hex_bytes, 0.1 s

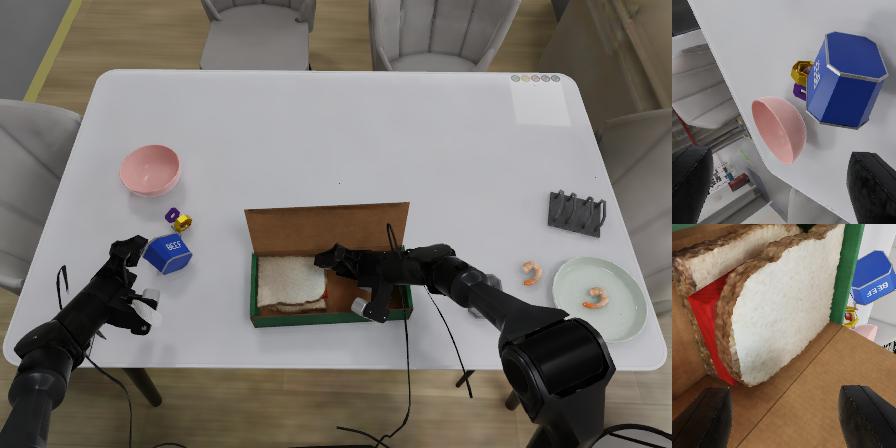R 0 799 361, -78 57 27, -60 -80 -5, 52. L -345 738 341, 14 52 84, -43 80 -42, 67. Camera 896, 1 87 49, 100 -1 0

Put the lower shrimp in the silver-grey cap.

7D786F74D75F7D184A614800800800800800800301
